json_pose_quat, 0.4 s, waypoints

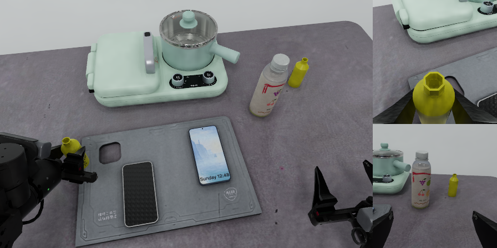R 242 -305 163, 100 -2 -7, -2 -100 5, 88. L 382 190 117, 81 -29 -51, -34 -94 0, 36. Camera 74 0 607, 57 -8 -82, -14 -99 0
{"right": {"position": [0.242, -0.305, 0.163], "rotation": [0.024, 0.730, 0.008, 0.683], "gripper": 0.088}, "left": {"position": [0.382, 0.190, 0.117], "rotation": [0.086, 0.856, -0.151, 0.487], "gripper": 0.036}}

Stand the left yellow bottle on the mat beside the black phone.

{"left": {"position": [0.329, 0.156, 0.111], "rotation": [0.106, 0.849, -0.188, 0.482], "gripper": 0.000}}
